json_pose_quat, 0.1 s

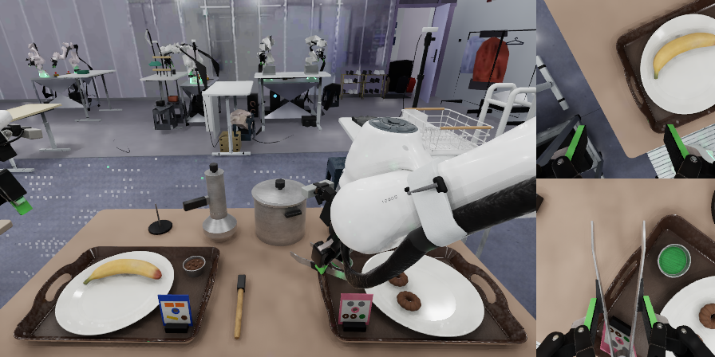R 394 -139 113, 26 18 -95, 57 -82 0, 54. L 418 542 239, 18 -9 -98, -41 -91 0, 89. Camera -102 -24 555, 90 3 -43, 3 -100 -2
{"right": {"position": [0.394, -0.139, 0.113], "rotation": [0.050, -0.942, -0.292, -0.155], "gripper": 0.054}, "left": {"position": [0.418, 0.542, 0.239], "rotation": [0.024, 0.972, -0.210, 0.099], "gripper": 0.089}}

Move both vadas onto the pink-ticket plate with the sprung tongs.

{"right": {"position": [0.400, -0.089, 0.098], "rotation": [0.032, -0.964, -0.205, -0.167], "gripper": 0.053}, "left": {"position": [0.418, 0.542, 0.238], "rotation": [0.023, 0.972, -0.210, 0.099], "gripper": 0.088}}
